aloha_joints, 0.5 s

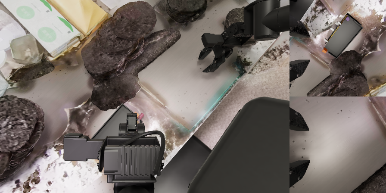R joints -35 -83 84 -90 -41 7 27, 300 -443 55, 17 32 -93, 83 -56 -4, 63. L joints -93 31 -104 -163 157 -86 77, 270 24 366, 29 -21 -93, 64 -69 35, 50. Camera 178 68 946, 22 -23 -95, -72 -69 0
[-1.618, 0.544, -1.813, -2.849, 2.748, -1.493, 1.351, 0.46, -0.617, -1.443, 1.474, -1.573, -0.719, 0.120, 0.471, 0.58]

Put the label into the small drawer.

[-1.619, 0.543, -1.813, -2.850, 2.748, -1.494, 1.350, 0.46, -0.785, -1.375, 1.590, -1.408, -0.683, 0.192, 0.566, 0.58]
